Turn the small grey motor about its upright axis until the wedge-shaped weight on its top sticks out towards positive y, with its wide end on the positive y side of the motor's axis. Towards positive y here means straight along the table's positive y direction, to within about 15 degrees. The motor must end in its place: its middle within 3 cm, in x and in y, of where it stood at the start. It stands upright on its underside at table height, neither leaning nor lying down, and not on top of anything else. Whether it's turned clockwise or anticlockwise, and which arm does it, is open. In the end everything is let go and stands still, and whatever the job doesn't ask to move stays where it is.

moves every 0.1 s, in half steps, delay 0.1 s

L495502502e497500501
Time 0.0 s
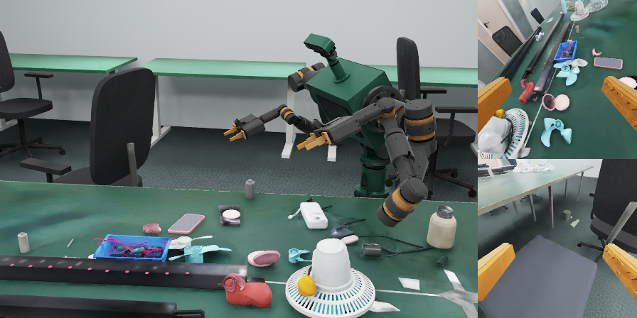C520 R490677803413536467464498593072e610693859 L550621605412537470482531593072e617640564

R497496501 L481508510502502494500e485498505
R497496501 L465520519505504487500e470498512
L451526529508506484500e457500518
L439536539509508480500e448500526
L428546550511508476500e436498534
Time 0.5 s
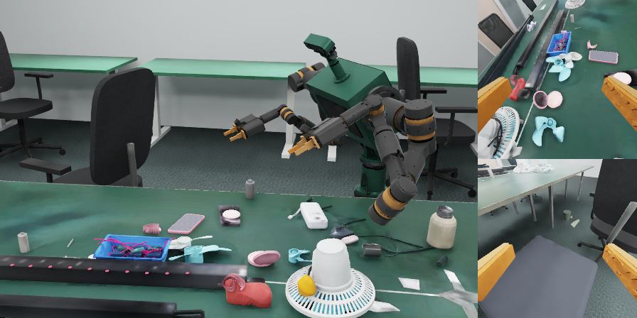C520 R490677803413536467464499593072e610693859 L543626607416546473486529595072e611641566

L424552562511508470500e427494541
L424556574512510466500e422490550
L428560586511510466500e421490558
L433562595509510463500e420486567
L440562606509512463500e422484574
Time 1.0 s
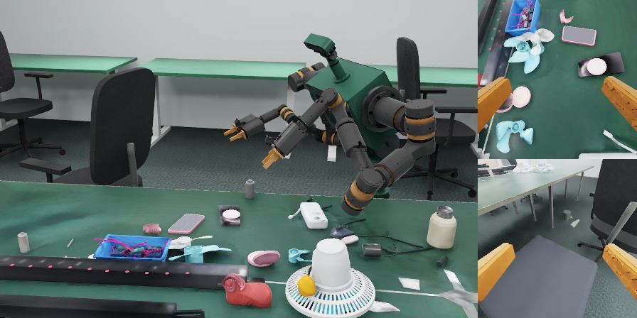C520 R490677803413536467464498593072e610693859 L522644627435575487502519598072e590639581

L450562612509510463500e426482579
L460560613507508462500e430480587
L469554614507508464500e435478589
L479550616506506466500e443476592
L489544611503504469500e451474593
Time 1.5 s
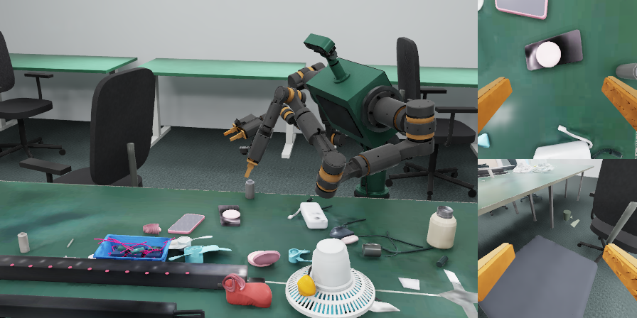C520 R490677803413536467464498593072e610693859 L511662657467594498514507599072e571635603

L496536603502502471500e458474591
L501530596501502475500e466476586
L502526586501500479500e475478580
L506522577502500482500e483480570
L506516564501500485500e486482561
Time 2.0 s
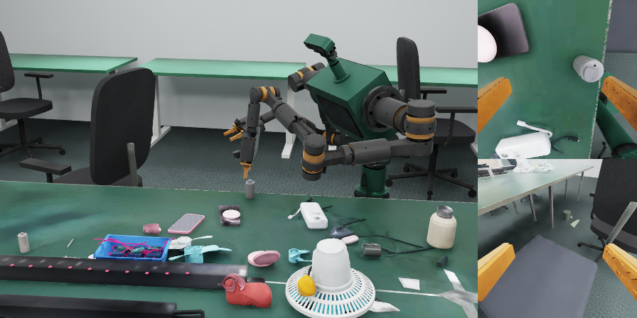C520 R490677803413536467464498593072e610693859 L511672680491600500516502599072e562630624

L505510549500498489500e490486552
L504506536498498493500e495488537
L502502522e496492522
L498498510e500496506
L497496503
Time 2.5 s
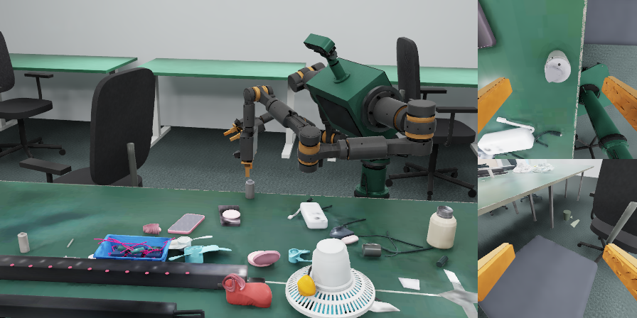C520 R490677803413536467464498593072e610693859 L513675692501600500515500599072e560627636

L497496501
hold
L497498501
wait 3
L502512501501500498489
L504524500501500498489
L504526500500500500495
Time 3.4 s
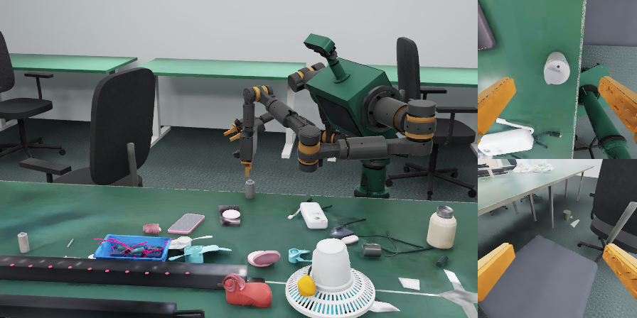C520 R490677803413536467464498593072e610693859 L513676693501600500515500599064e560627636

L505526498
L505526498
L504524500
L503520499500500500492
L500520500500500500492
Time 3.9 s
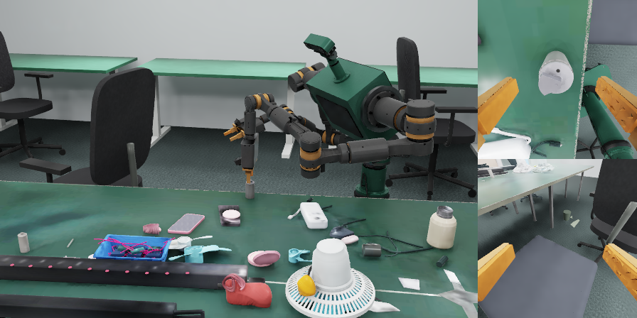C520 R490677803413536467464498593072e610693859 L514683692501600500515500599059e560632635

L500518500
L502516501
L502514501
L500512500
L500512500
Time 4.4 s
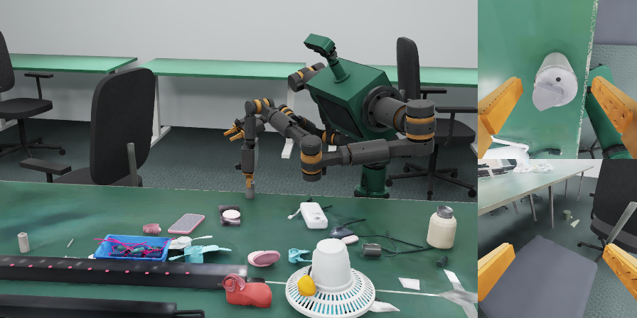C520 R490677803413536467464498593072e610693859 L514687693501600500515500599054e561634635

L500512500
L500510500
L501508498
L500508500
L500506500
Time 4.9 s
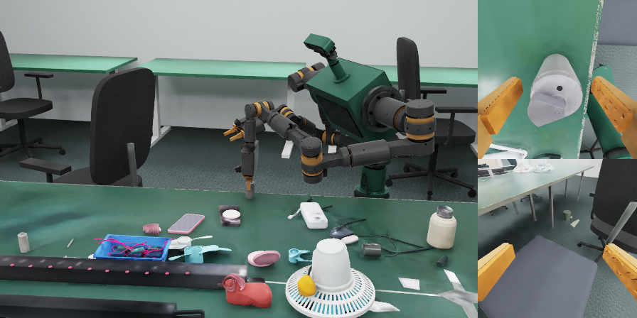C520 R490677803413536467464498593072e610693859 L514690692501600500515500599054e561636635

hold
L500502500500500500460
L500502500500500500460
L500500500500500500460
L500500500500500500466
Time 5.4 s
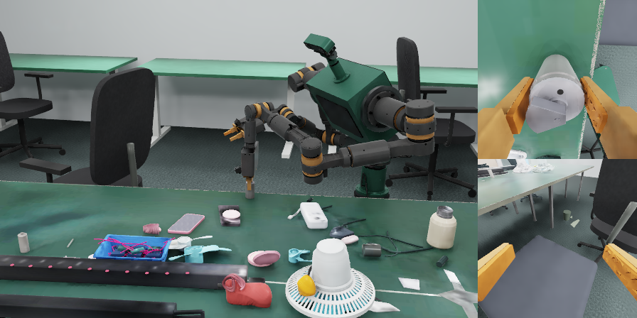C520 R490677803413536467464498593072e610693859 L514690692501600500515500599034e561636635

L500502500500500500466
L500500500500500500466
L500488500
L500476500
L500486500
L497496501
hold
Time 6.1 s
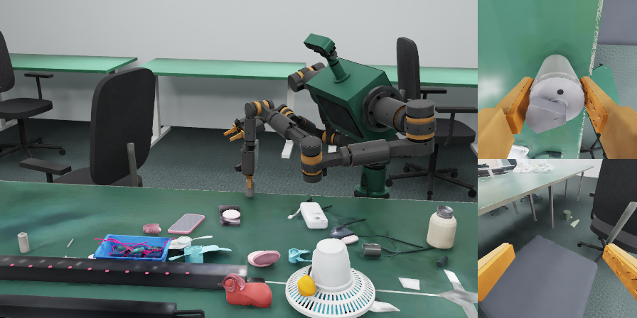C520 R490677803413536467464498593072e610693859 L514688692501600500515500599034e561635634

hold
hold
L502500501500458500490
L502500501500414500490
L500500500500404500490
L499500502500404500490
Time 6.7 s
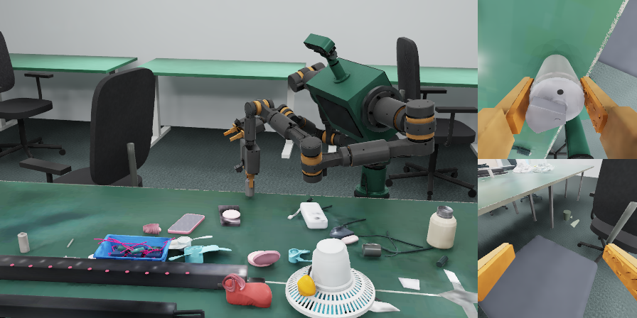C520 R490677803413536467464498593072e610693859 L514688692501600500471500596034e561636635

L501500503500406500490
L502500501500406500490
L500502500502406501490
L500502500500404500490
L502502501500448500490
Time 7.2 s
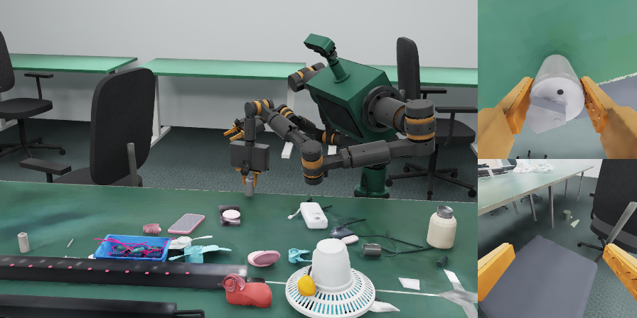C520 R490677803413536467464498593072e610693859 L514688692500600500409500540034e562639636

L501500503500494500490
hold
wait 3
L500508500
L500516500
L500514500
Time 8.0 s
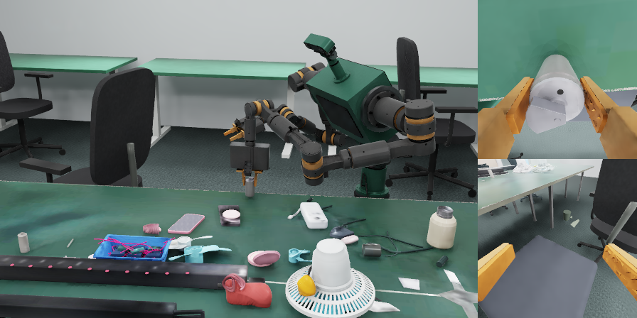C520 R490677803413536467464498593072e610693859 L514689692501600500402501519034e562640637

L500510500
L500506500500500500524
L500502500500500500524
L500500500500500500519
L500500500500500500508
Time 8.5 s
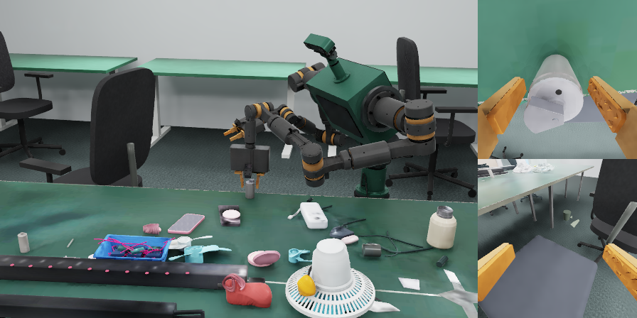C520 R490677803413536467464498593072e610693859 L514691693501600500402501519053e563641637

hold
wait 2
L500488500
L500476500
L500472500
L500472500
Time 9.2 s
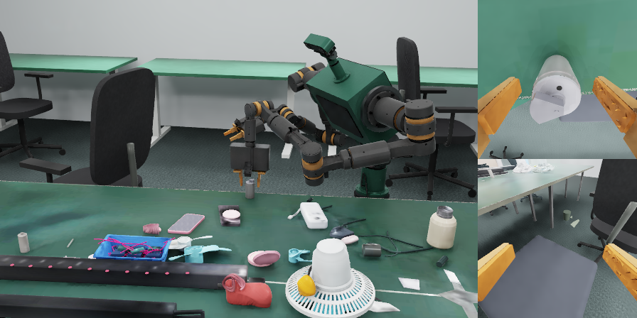C520 R490677803413536467464498593072e610693859 L514688692501600500402501519057e562640637

L500472500
L500478500
L499478502500500500515
L499474502500500500515
L498472499500500500506
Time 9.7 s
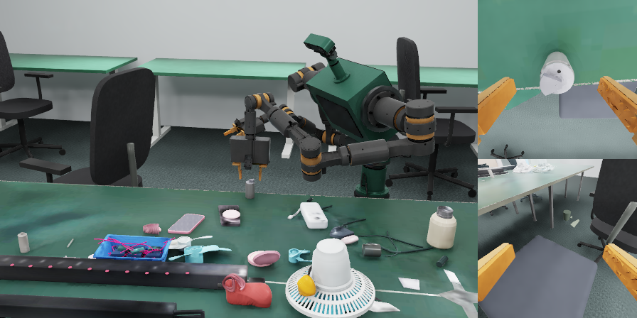C520 R490677803413536467464498593072e610693859 L515681692501600500402501519068e561636638

L498472499
L500472500
L500478500
L499490502
hold
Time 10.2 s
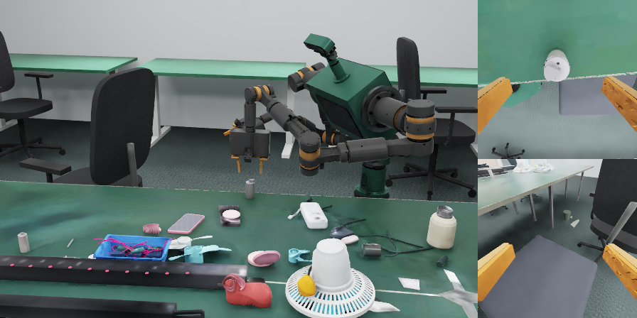C520 R490677803413536467464498593072e610693859 L514675692501600500402501520072e560632638

hold
hold
hold
hold
hold
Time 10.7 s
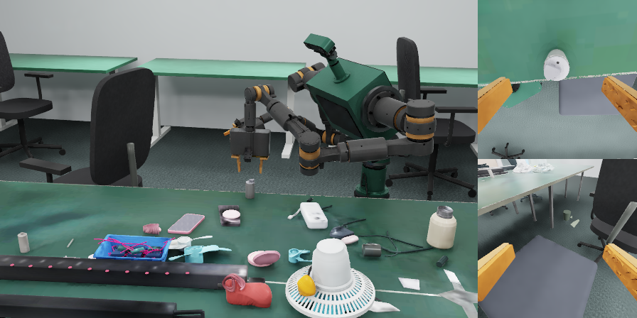C520 R490677803413536467464498593072e610693859 L514675692501600500402501519072e560632638

hold
hold
hold
hold
hold
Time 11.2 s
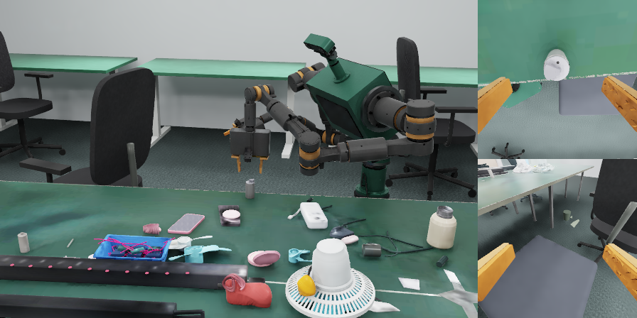C520 R490677803413536467464498593072e610693859 L514675692501600500402501519072e560632638

hold
hold
hold
hold
hold
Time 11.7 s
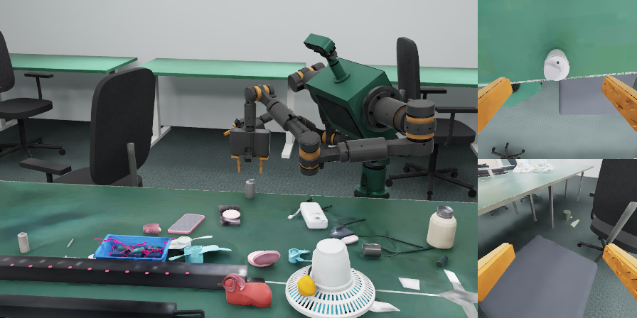C520 R490677803413536467464498593072e610693859 L514675692501600500402501519072e560632638

done
